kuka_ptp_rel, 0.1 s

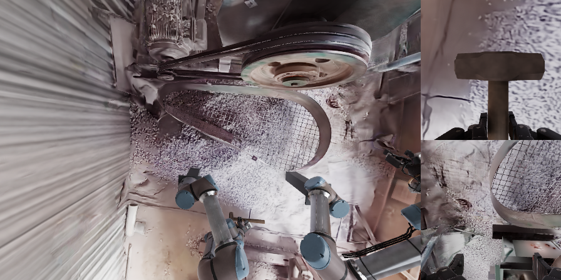R joints 46 -126 110 -94 -71 -41, 376 -512 926, 47 0 -89, -1 100 -1, 87. L joints -58 -50 130 -174 -79 -63, -300 50 363, 3 -21 -98, 100 10 1, 28. Camera 459 299 1734, -10 2 -100, 5 -100 -2

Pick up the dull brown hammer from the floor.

L: PTP_REL {A1 0.37, A2 -4.39, A3 1.93, A4 1.67, A5 1.97, A6 -0.21}
L: GRIP(0.0)
